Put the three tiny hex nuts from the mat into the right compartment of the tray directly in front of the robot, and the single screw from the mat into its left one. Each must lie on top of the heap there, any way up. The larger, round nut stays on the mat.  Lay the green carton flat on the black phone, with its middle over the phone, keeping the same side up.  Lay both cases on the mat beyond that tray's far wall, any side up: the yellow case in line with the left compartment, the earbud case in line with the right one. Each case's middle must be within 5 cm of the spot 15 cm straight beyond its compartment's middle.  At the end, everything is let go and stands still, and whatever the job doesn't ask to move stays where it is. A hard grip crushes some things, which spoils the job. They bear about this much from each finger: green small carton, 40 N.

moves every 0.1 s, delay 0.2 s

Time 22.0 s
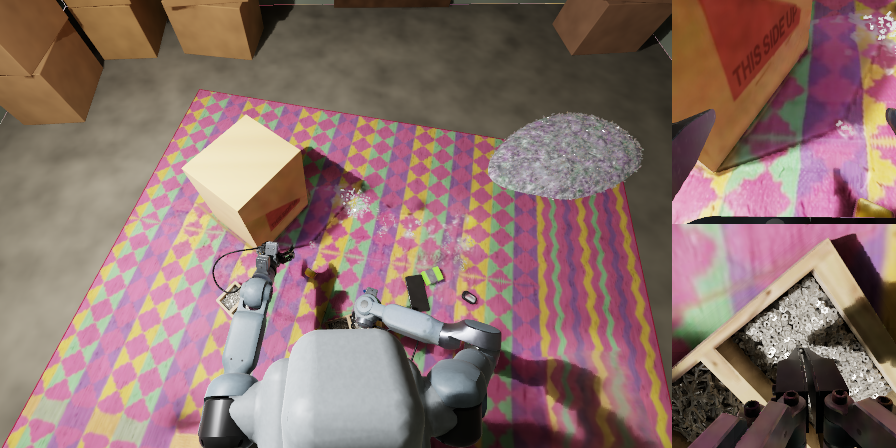C564 R531852309500600500594500467004e606741274 L449799380512557582599500486102e427758229

hold
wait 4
R499500499500500500509 L506505492
R500499500500500500509 L513511485499499500500
R502488501500500500507 L525522470492494497484
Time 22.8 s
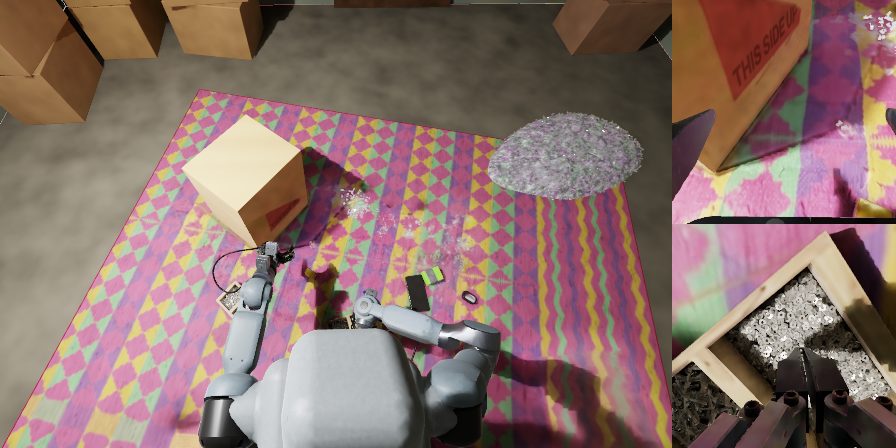C564 R531853309500600500594500467006e607741274 L450799380512556582599500486102e429758227

R504477503500501500500 L533527461488489495484e526503482
R520475518502506499512 L539528457484486493468e525502488
R536478531503510498512 L540530455481484492477
R551488539504515497523 L540526459481483492467
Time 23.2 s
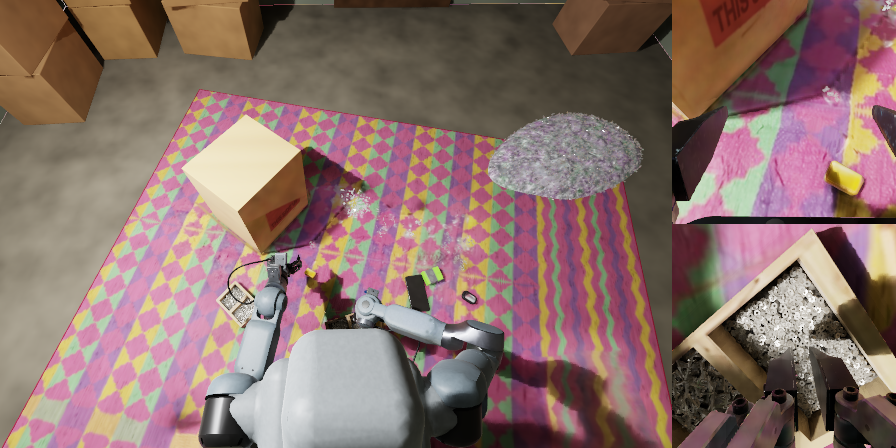C564 R536846311501600500593499463019e611738273 L461813362501572569599492507075e437759224

R555494542505518497518 L536525461480484493478e514505516
R559498542505520496527 L536523464480483492469e535507514
R560499543505522495519 L534524465480482492479
R560499543505523495526 L535526463480481492471
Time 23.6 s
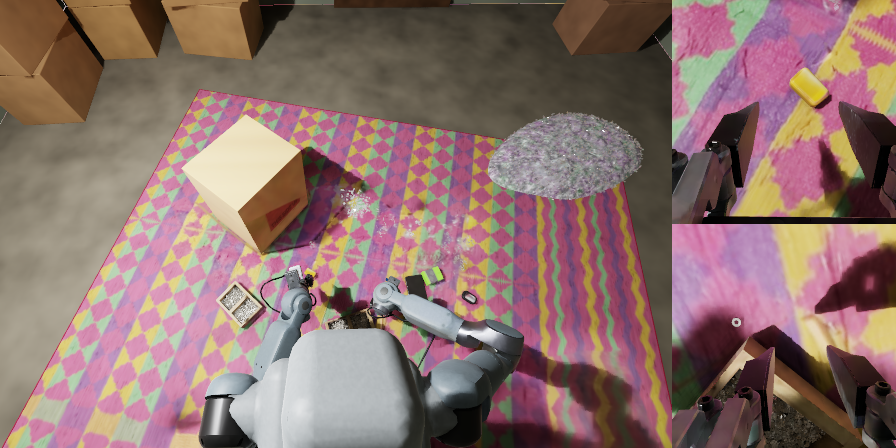C564 R559844326507600505580497440048e618732271 L475823344495590544593488536039e446761227

R560499543505523495518 L533528461480481492480e510503522
R561498543505523495524e501500497 L532531462481483493488e495503525
R560498543505522496516e498503498 L531535463481484494500
R560500540504521496510 L522539472485488496500
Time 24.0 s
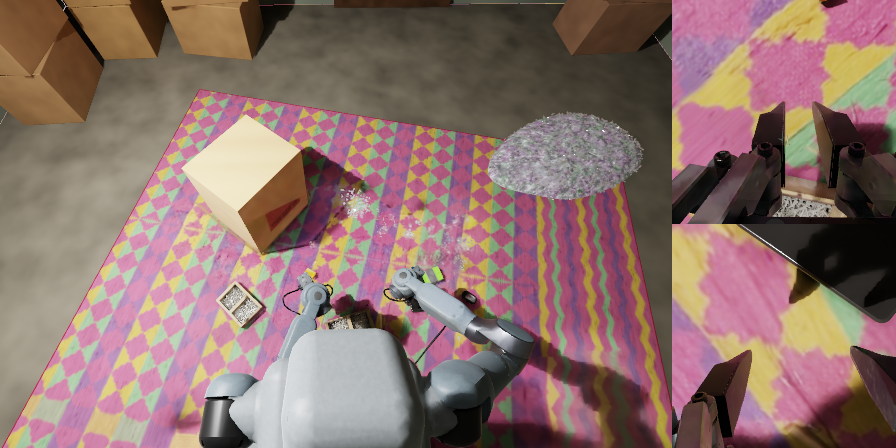C564 R583843342516598508557497418076e620731271 L489835327498599514577493563015e455762233

R559500538504519496500 L513541483489492497500e497501519
R552498537504515497500 L504533492494495499500e488501518
R545498533503512498500 L498524498497498501500
R532498523501507499500 L499512500
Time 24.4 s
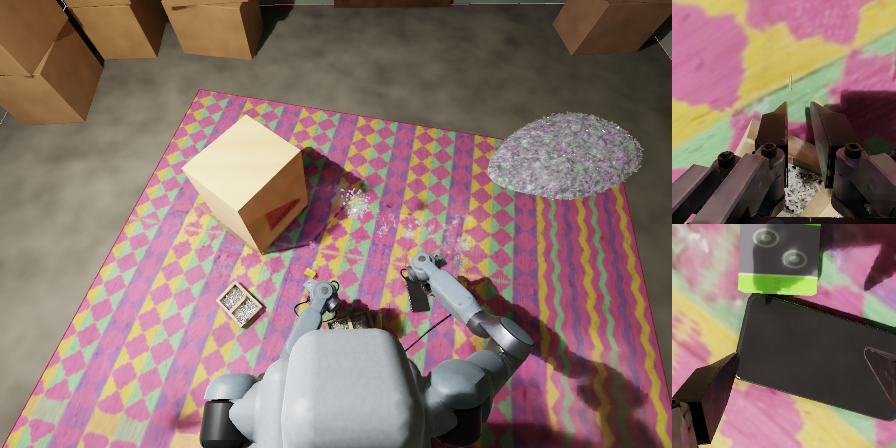C564 R603844354522597508537499407082e619731273 L494849321501600501569499572015e454762239

R524498517501503500500 L500504500e483500510
R512498510 Le483500508
R505498505 L497500503
R500498503e497503500
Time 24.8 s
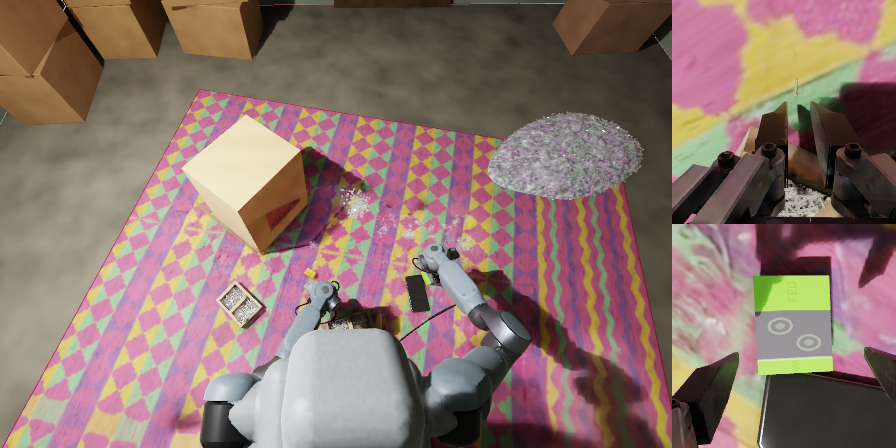C564 R612844360523597508532500405082e617731276 L494852321500600500569500572015e451762243

R500498503e497503499
hold
hold
hold
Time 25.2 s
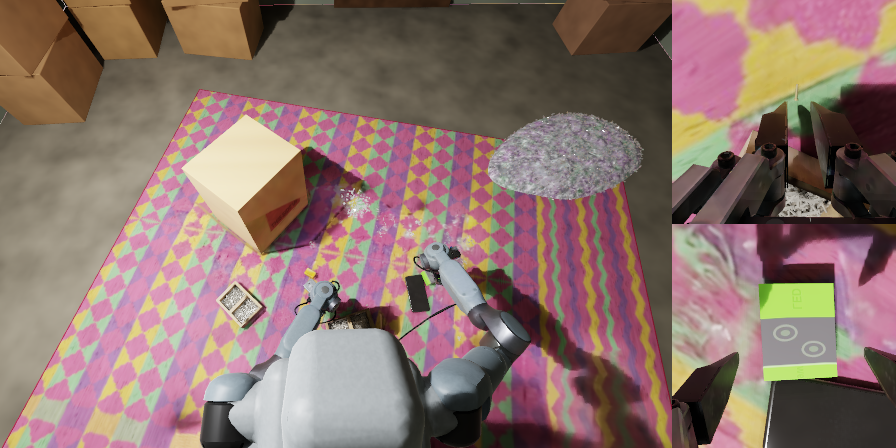C564 R612843361523597508532500405082e617731276 L494852321500600500569500572015e449762244

hold
R502505500 L499506499
R503510501 L499511499
R505515501500499500500 L498514499e484498510
R506518502 L498514500e480498514
R506518501499499499500 L496510501
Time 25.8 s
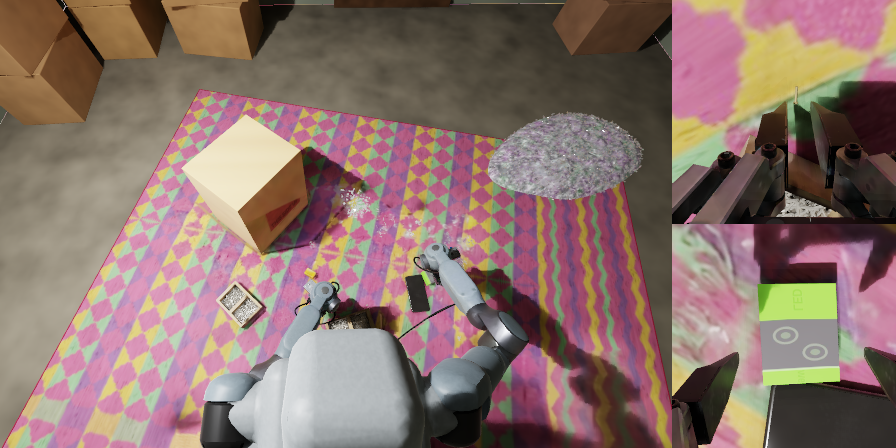C564 R613847361522597508533501405082e615732277 L494855320501600500569499573015e448762245

R505516502 L500506499
R504511503 L500504500e486497510
R504508503 L500502500e482496513
R503503503501500500473 L498502500500501501491
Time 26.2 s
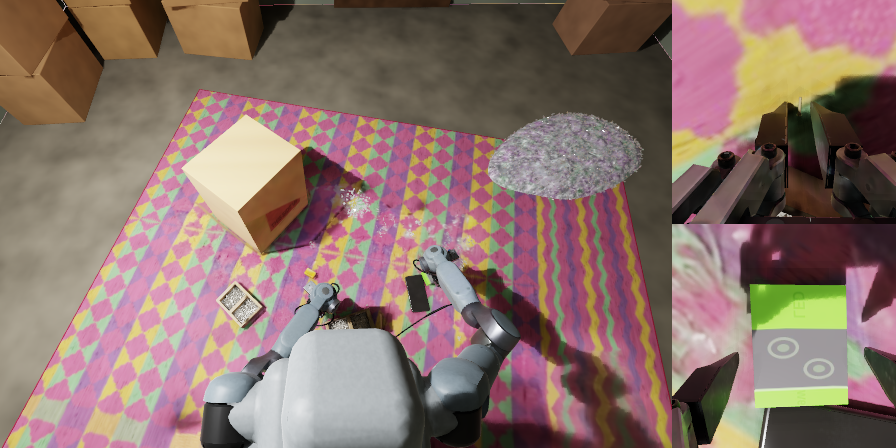C564 R615854361523597507534499406082e612734278 L494858321501600500569499573015e443761249

R501500502501500500473 L498502499500501500491
R501499501500500500481 L499502499500500500495
R501499501500500500494 L499501499
R501499501500500500495
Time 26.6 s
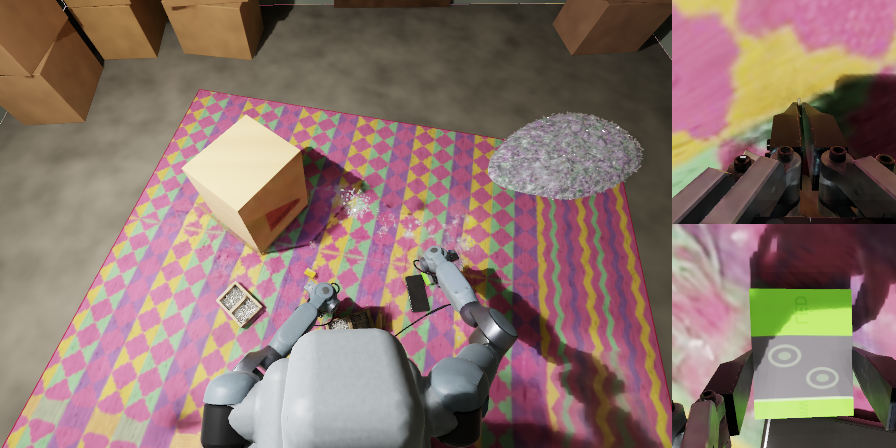C564 R615855361523597508534500406061e611735279 L494858321501600500569499572002e440761251

R501499501500500500495
R501499501500500500505
R501492501 L500491498
R501485501 L500480498
R500481502 L501474502e484496506
R499482502 L502474503e480495510
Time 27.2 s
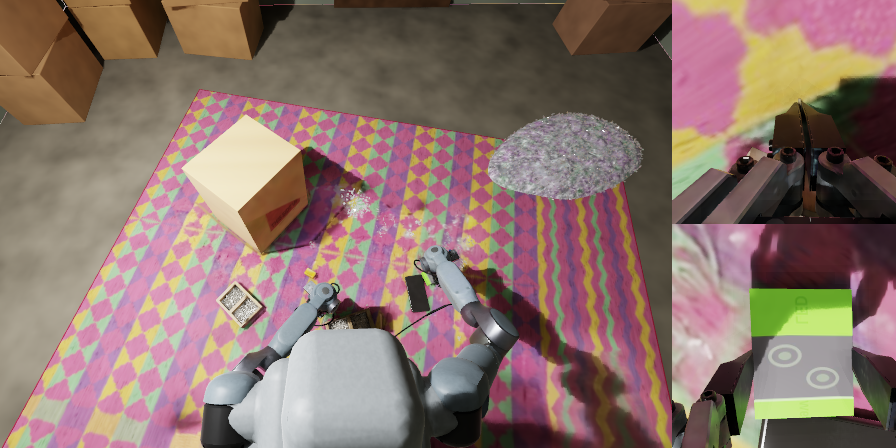C564 R616851361523597507534499406061e613733278 L493854320500600499569501572002e438760252

R499490502 L500484504
R499497501 L503493503
L501498501
hold
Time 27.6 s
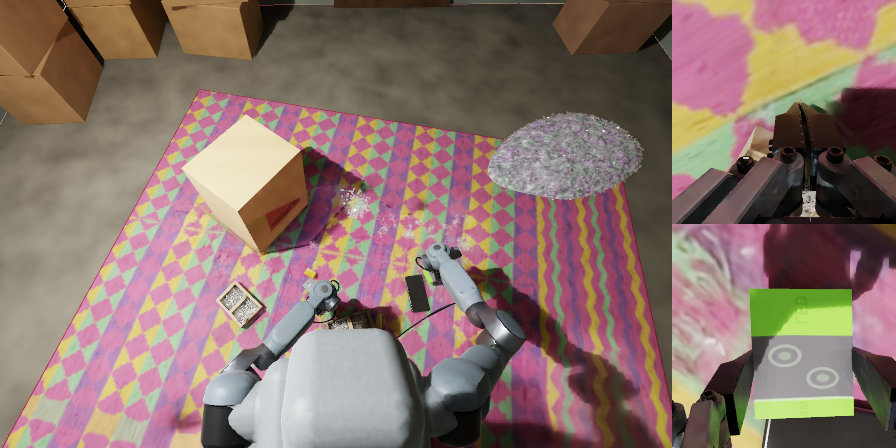C564 R615848362523597508534500406061e615732277 L493849321500600500569500572002e435760253

hold
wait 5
R497500495 L502495498
R493500491 L503489495
R485500484500495500500 L512490486500505500500e489497504
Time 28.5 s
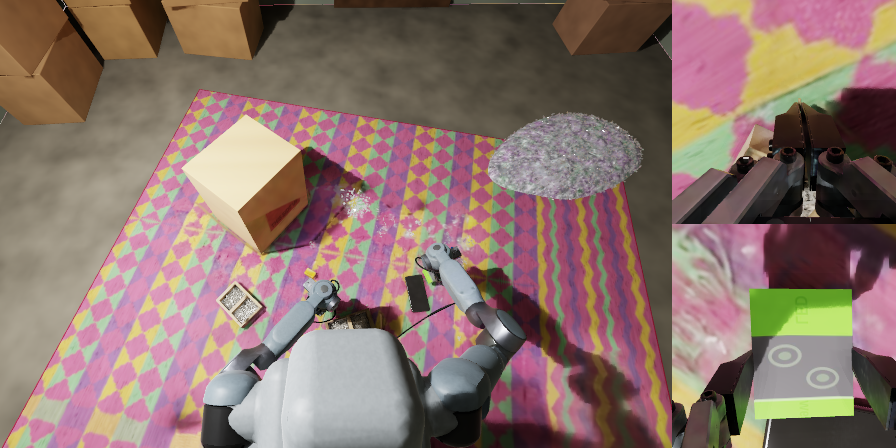C564 R615847361523597508533500406061e616732276 L493848321500600500569500572002e434759254

R479500480500491500500 L518494477500510500500e487496505
R474501473500486500500 L522497473501517500500
R470502470500483500500 L525498471500520499500
R472503471499486500500 L524503470500520500500
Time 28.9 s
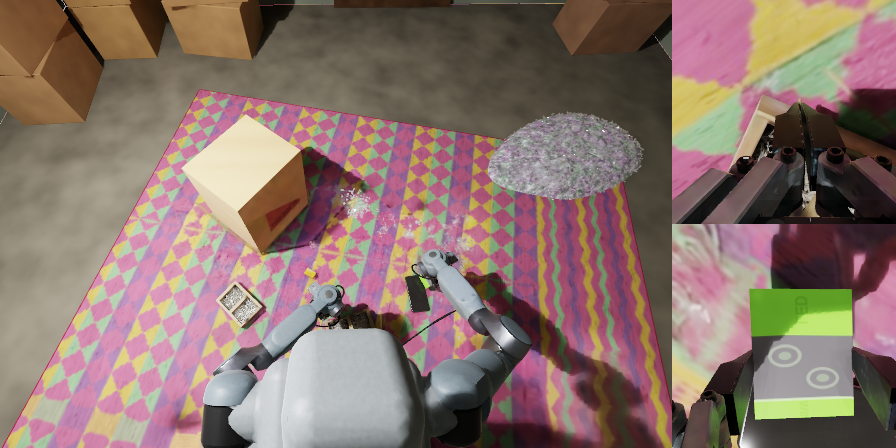C564 R608847354522597511543500410061e619731271 L499845313500600500578500562002e432758255

R474505475499489501500 L522507471500519500500e496497510
R481507482500494501500 L519513477500515500500e496497513
R487510485e497508491 L509517488501511501500
R492510492e495509494 L503517494500505501500
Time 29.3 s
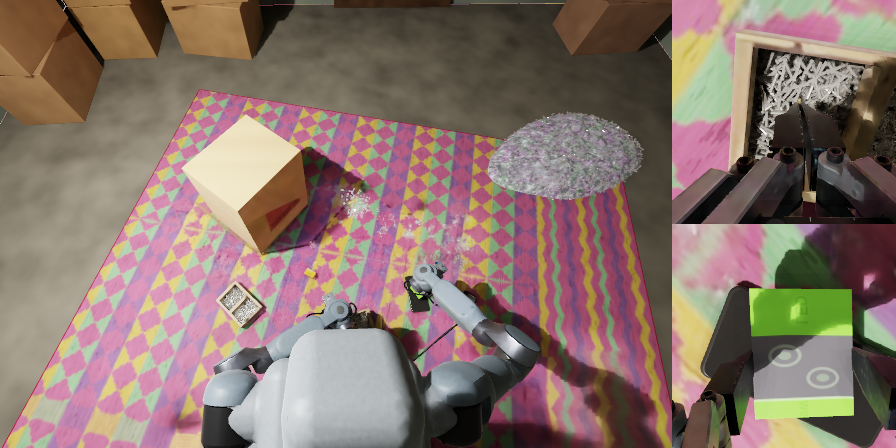C564 R598849344520597513556500417061e621731266 L508847302501600500592499540002e431758256

R494509496 L502514496
R499505500 L501507500e498498507
L500503499e497498507
L499500502
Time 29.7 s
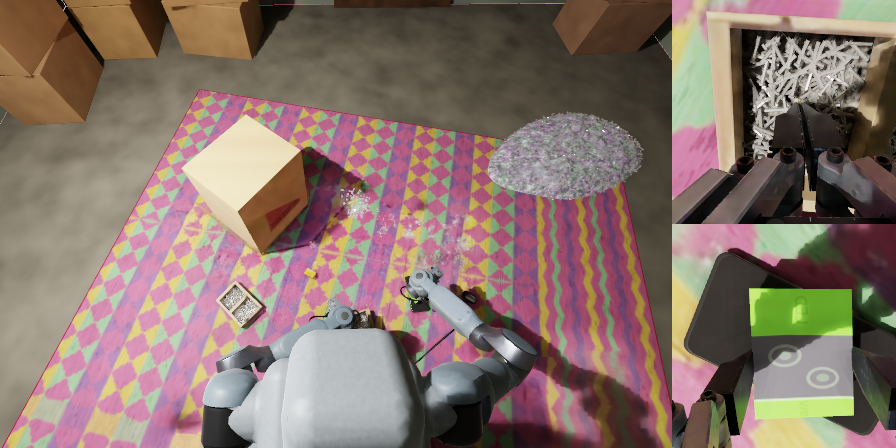C564 R596852342520597513557500418061e620733264 L509852299500600500593500536002e431758258

hold
hold
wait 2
R499500500500500500514 L500501500500500500511
R500500500500500500513 L500501500500500500511
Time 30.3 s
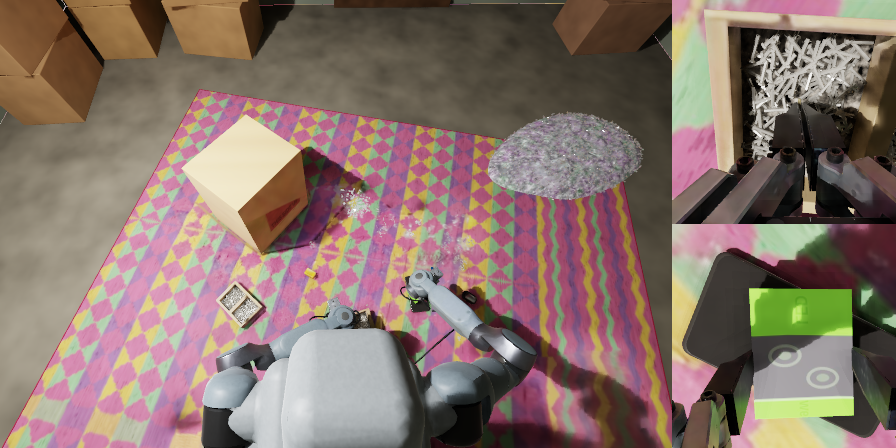C564 R596852342520597514557500418061e620733264 L509852300500600500593500536002e431757260

R500500500500500500510 L500500500500500500508
hold
hold
hold
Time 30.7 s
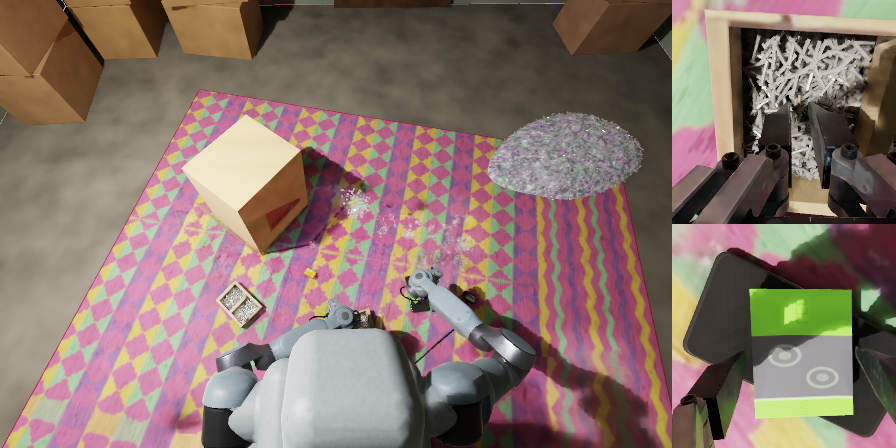C564 R596852342520597514557500418073e621732264 L509852300500600500593500536012e431757260

hold
R503488500500498500500 L499489504
R505477500499495500500 L497478507500499500500
R519476500497484500500 L487479529502493500510
R529479501496474500500 L477486547503489501510e489491521
R538487500496471499491 L467494560503484502520e492490526
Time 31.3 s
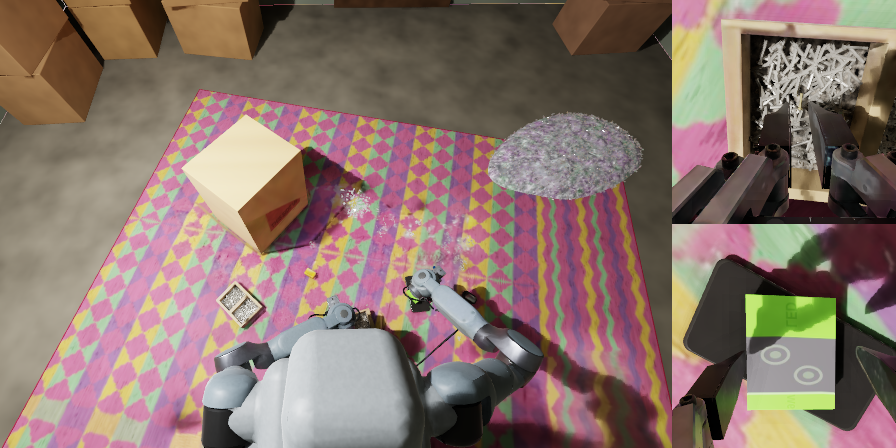C564 R598846341517598513566499425073e625728263 L507846304500600500592500539015e429756262

R533495499495470499491 L465498565504481503515
R532499498494470499494 L464501564504479504528
R533499498494471499500 L466502563503479503521
R533498499495472499500 L466502563503480503514
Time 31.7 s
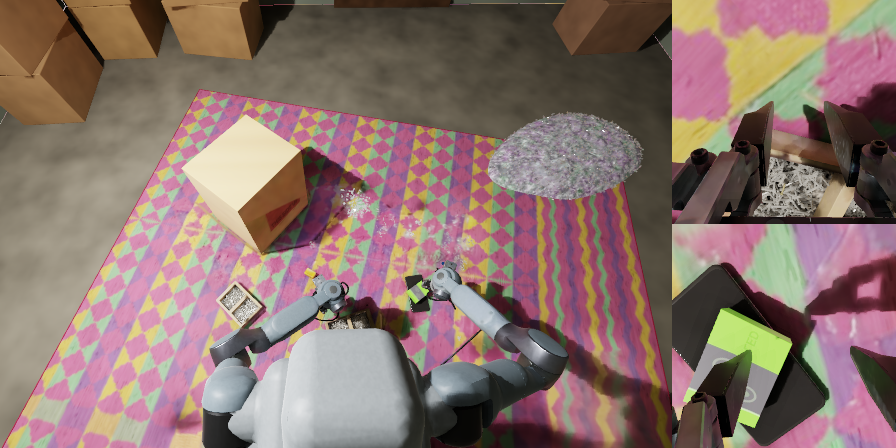C564 R611843340511599513593494463065e632717263 L495845329496600505579500562040e429753271

R531499499495471499500 L464502563503480503500e508488532
R531499498494471499500 L469502555503484502500e507486532
R533498498494471499500 L471501549502489503500
R537497500495471498500 L480501533501494502500
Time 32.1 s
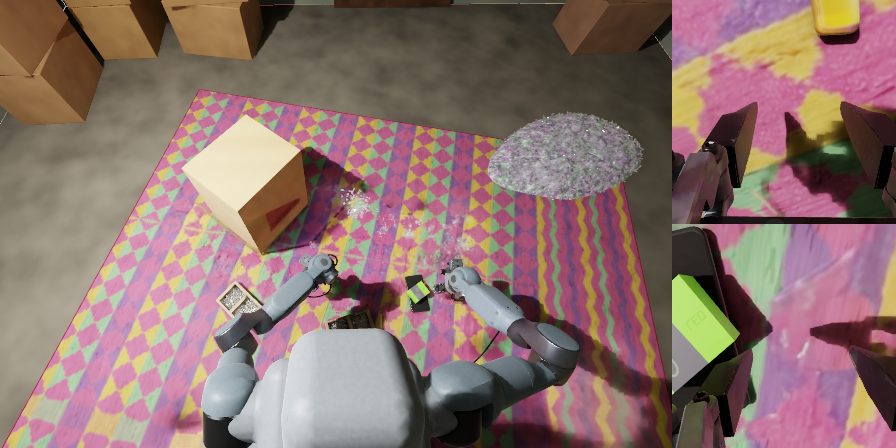C564 R623844339505600509599494512065e635708268 L481845356490599508559499581053e433749282

R536498498494472498500 L486500524500497501500
R535499499494471499500 L493502510
R535499500495471500500e495489520 L498501504e495493509
R540500499495473499500e493493519 Le493493507
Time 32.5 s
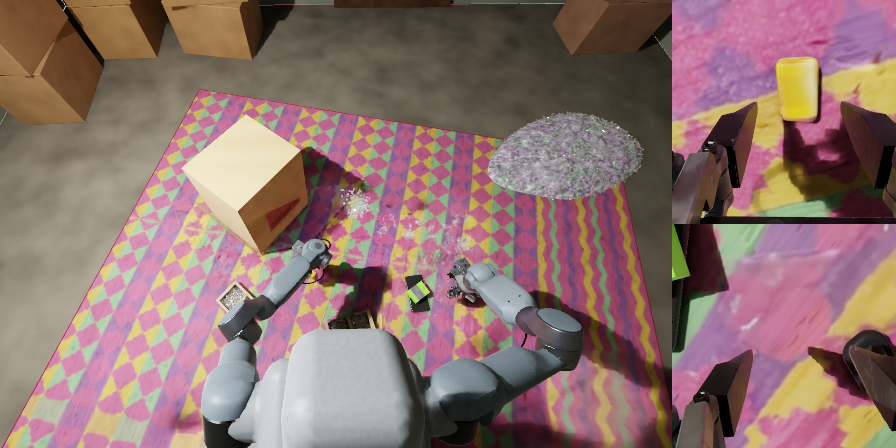C564 R635843338503600503586496550065e635702274 L476845365489599508555500583053e434746288

R546501499495473498500 L497500502
R538503500497484498500
R531504500499494498500
R515503500 Le495496504
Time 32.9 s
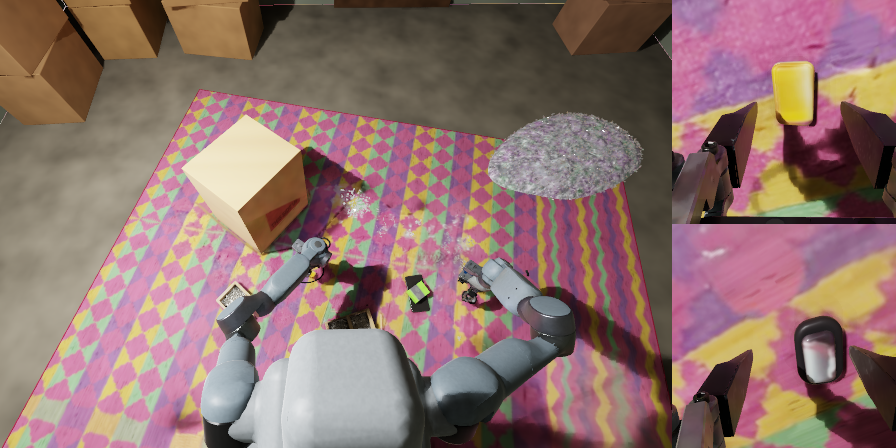C564 R649844337503600498563500577065e633701280 L477846365489599508555500583053e433744290

R506502498 Le495496504
L497499501
hold
hold
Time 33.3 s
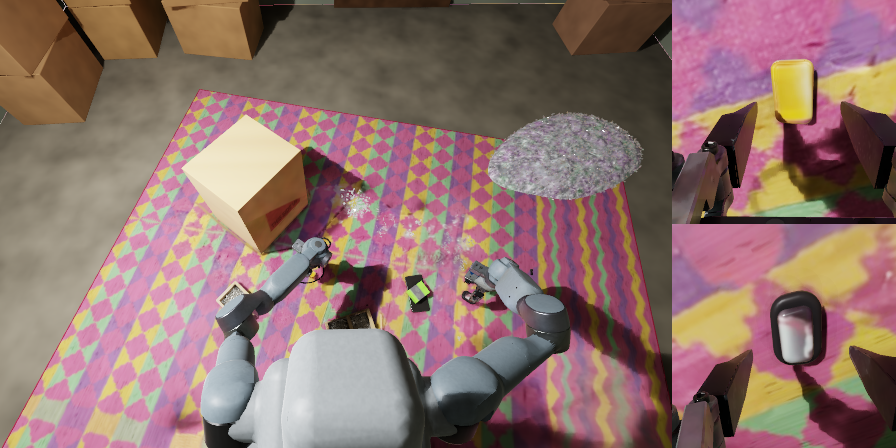C564 R653845337504600498562500579065e632702282 L477846365489599508555500583053e433744291

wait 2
R501508500 L500508499500499500500
R501515500500499500500 L501516497
R501521499 L500523496500498500500
R503524499500499500500 L498527496500497500500
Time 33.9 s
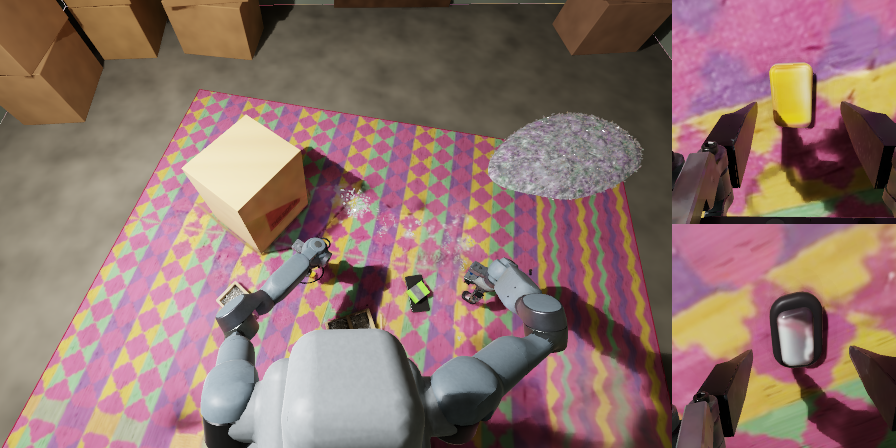C564 R653848337503600498561500579065e630705283 L477848365489599508554499584053e434744291

R503520499 L497522497
R504514499 L497516498
R503506501500500499460 L498508499499500500460e503497505
R501501501500500500460 L499503499499500500460e500497505
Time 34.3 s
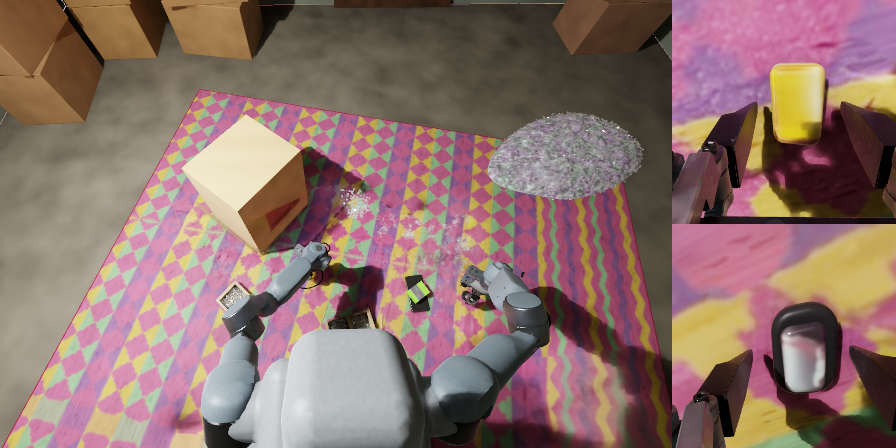C564 R653856336503600497560500580065e625711286 L477856364489599508552499585053e437745291

R501499501500500500460 L498500502501500501460
R501499501500500500460 L499501501500500501469
R500499502501500500460 L499501500500500500469
R500499502501500500460 L500500500500500500469
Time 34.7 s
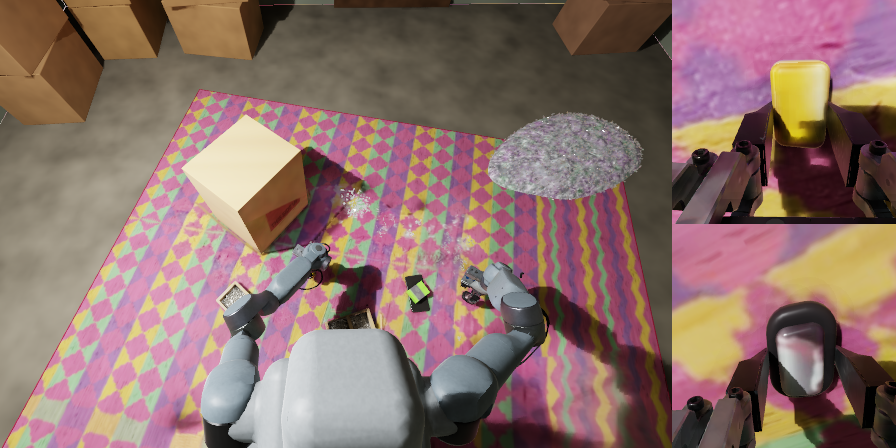C564 R653857336504600497560500580043e625712286 L477857364489599507552500586032e437744292

R500489501 L501492499
R500479501 L502484498
R500473504 L505482496
R497474505 L508483494
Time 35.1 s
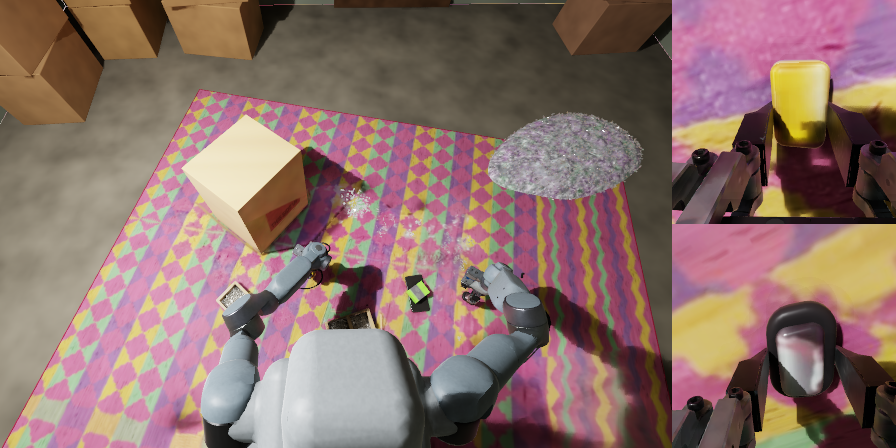C564 R654852336504600497560500580043e628708284 L476853363488599507552500586032e436744291

R497485504 L507491495
R497494503 L503497499
R498498501 Le497498502
R501498502
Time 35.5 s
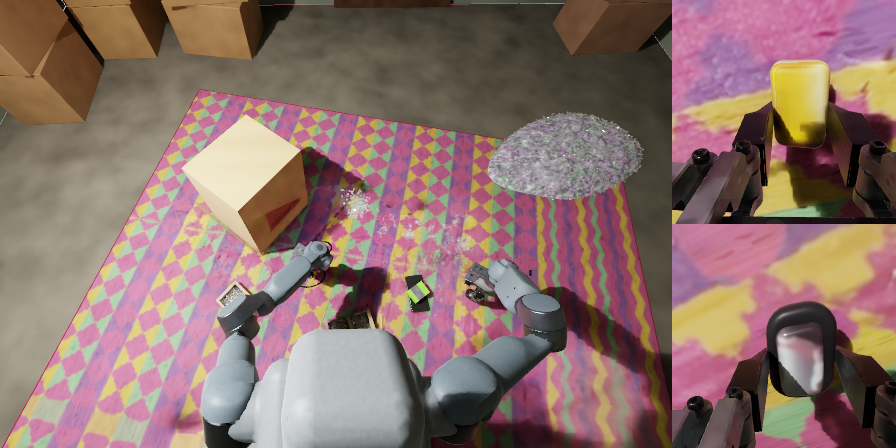C564 R653847336503600497560500580043e631703282 L478849362489599507552499585032e433744291

R502498502
R501498502
R501498502
R501498502
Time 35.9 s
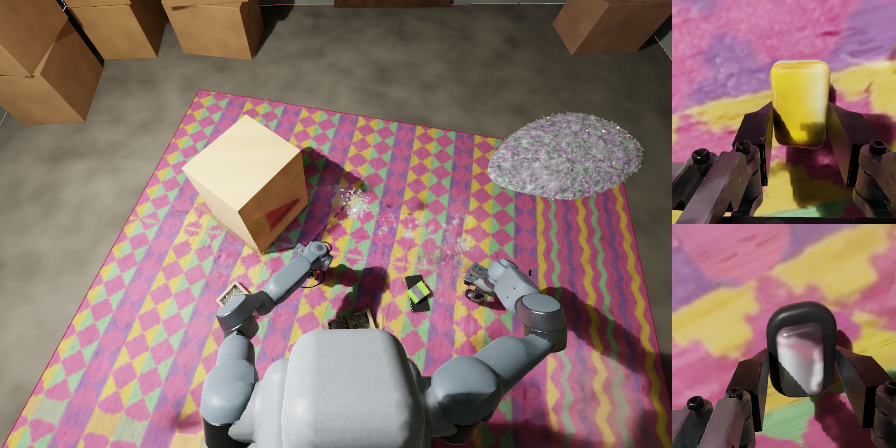C564 R653847336503600498560500580043e631703282 L478850362489599507552500585032e433744291

R501498502
R501498502
R501498502
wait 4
R490495500500501500490 L508500492
R480491500 L516500483500501500490
R458491502500503501490 L531502467500505500490
R444494503500506501490 L540502458500507500490
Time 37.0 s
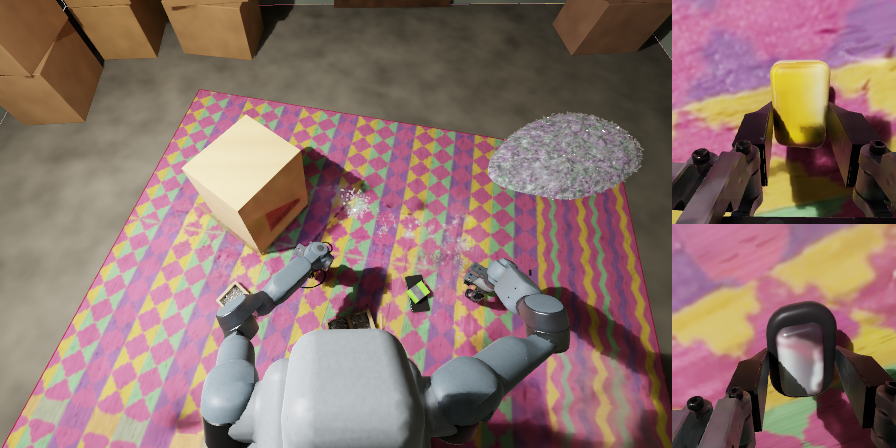C564 R649844336505600497562499579043e633701281 L482849358488599508552499585032e433745289

R433497503500507502490 L547502452499509499490
R434499502501508502490 L548502453499509499490e508507492
R435500502501509502490 L539509460499506499490e511506495
R434501499500509502490 L530516468499504500490
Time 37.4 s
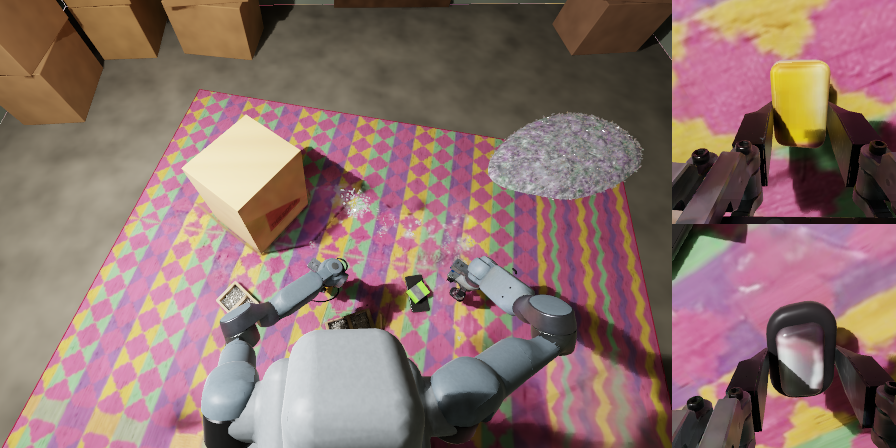C564 R629843338505600497570498571043e633700282 L496850343489599509560499580032e435748286

R434501499500510502490 L515519481
R435501500499510501490e478483542 L506518490
R442499501499509499490e475487541 L498511497
R444499501500510499490 L499505497e498497505
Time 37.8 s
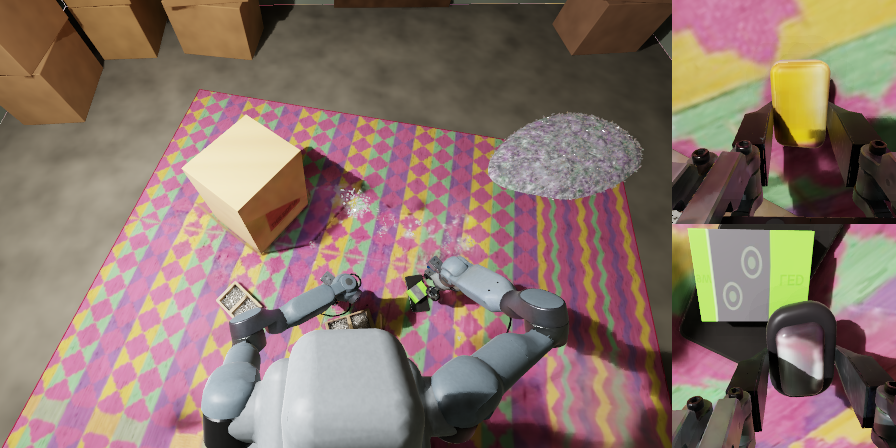C564 R603844338502600496582501557043e629700288 L504856335490599509563499578032e439750284

R443500499500511500490 L501502498500501500514e497495508
R438500499500511501490 L499500502501501500514
R437500499500511501490e476512520 L498488501500500500512
R437501498500512501490e472512521 L500476499
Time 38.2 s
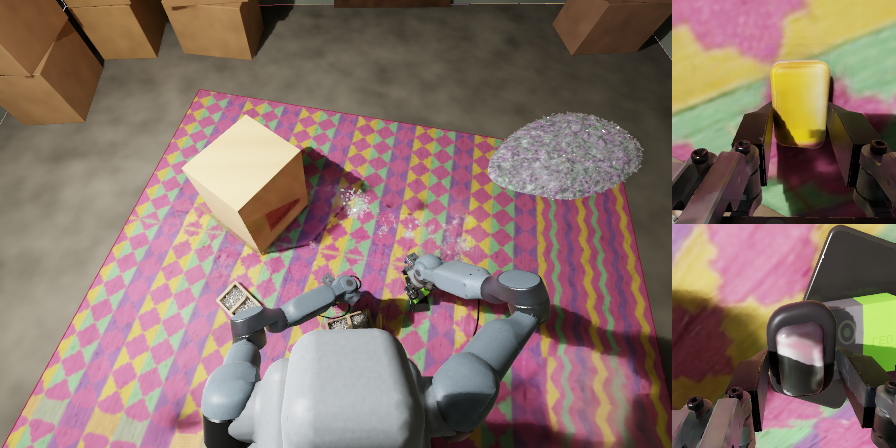C564 R577843340502600496592499540043e619700301 L504856334490599509563500578042e437748286

R439500500500511500490 L493462501
R439500501500510500490 L484454501
R438501499500510501490 L462465501e453481502
R439502499500510501490 L449478499e446479494
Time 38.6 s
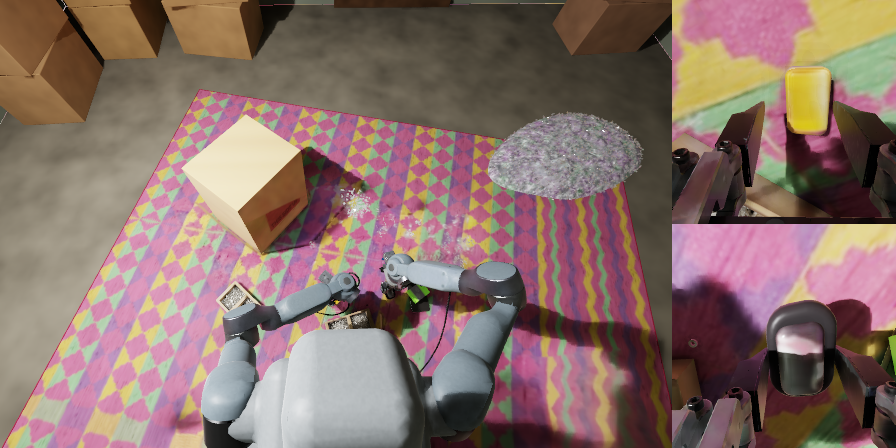C564 R552843340502600496597499524043e607706308 L497842334490599508563500578044e426744286

R442507499500508501490e461517515 L435487497
R443512500500507501490e458519513 L438488496
R463524500500505499490 L444491496
R478534499500504500490 L450493495
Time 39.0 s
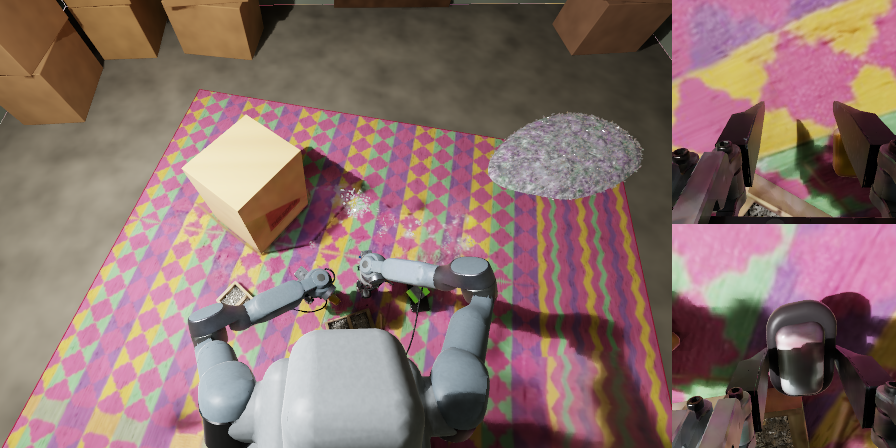C564 R529846341500600496599500513043e594714313 L471836334490599509563500578044e407736282

R493531498 L463494496
R499523498 L472496497
R501512500 L489498497
R500505498 L497500497
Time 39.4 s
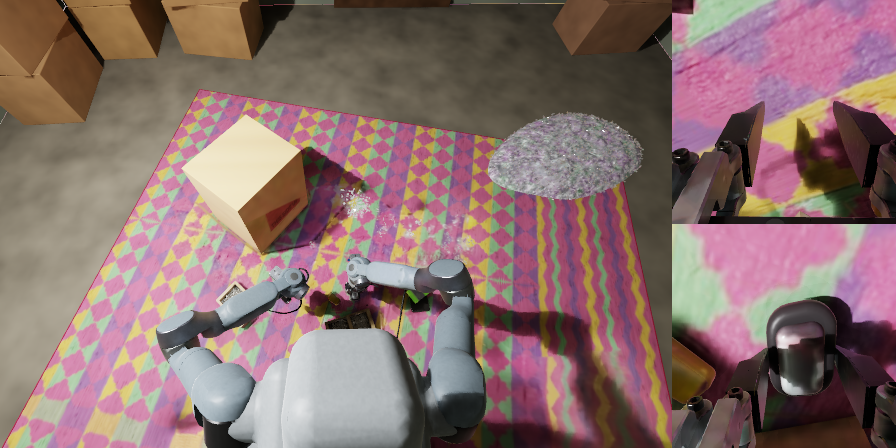C564 R526855342500600496599500510043e586719313 L457834334490599509563499578044e397731278

R499501498499500500514 L502501498
R498501498499500500514 L501501498
R498501499500500500512 L501501498
R499501499 L501501498
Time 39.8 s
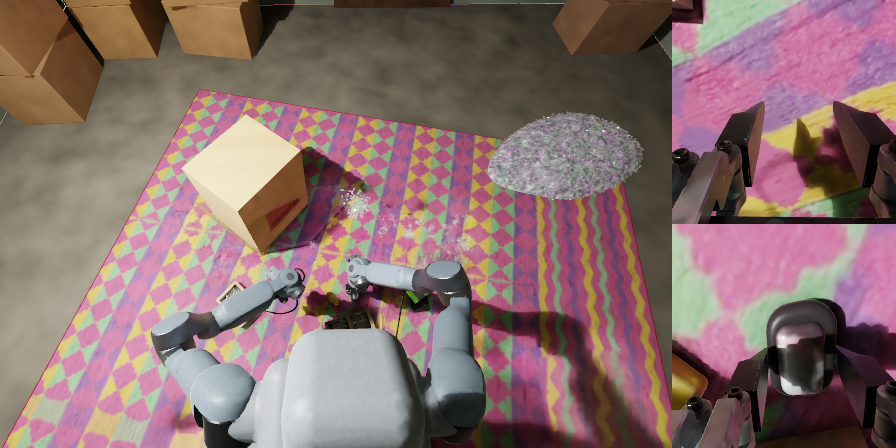C564 R526856341500600496599500510053e585720313 L456834333490599509563499578044e395730277

R499501499 L501501498
R499501498 L501501498
R499501498
R499489498
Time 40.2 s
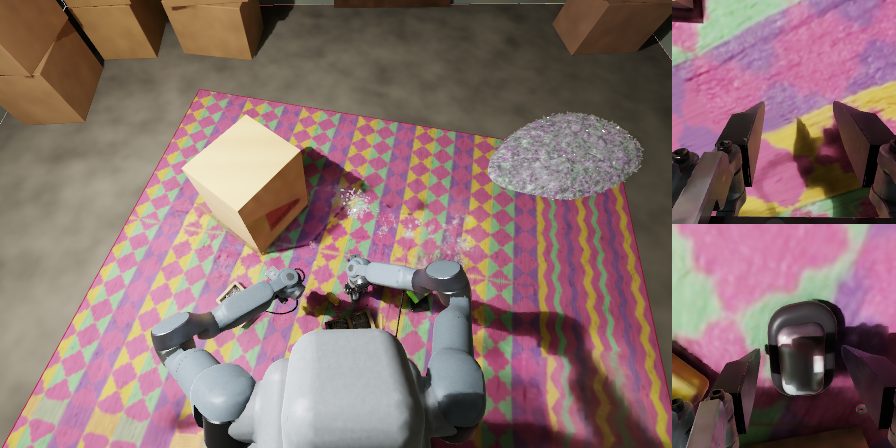C564 R526856342500600496599500510056e586720313 L456834333490599509563499578044e395730277

R500478498
R503463499 Le498494506
R506454497 Le498493508
R507461496 L497499503
